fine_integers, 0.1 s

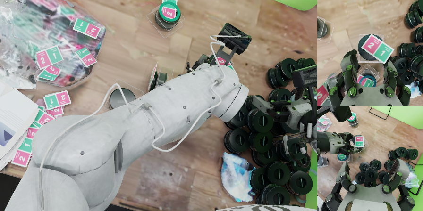R 375 -297 159, 76 20 -62, 26 -97 0, 120. L 447 -194 69, 45 -40 -80, -57 -81 9, 68. Camera 148 201 861, 25 -28 -92, -8 -96 27
37523,-29663,15862,-27015,-3486,-13163,12020,44727,-19361,6854,26292,-7895,8388,6846

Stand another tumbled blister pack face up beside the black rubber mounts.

37229,-29845,15561,-27030,-3500,-13147,12020,44963,-19937,5547,26201,-7433,8614,2771
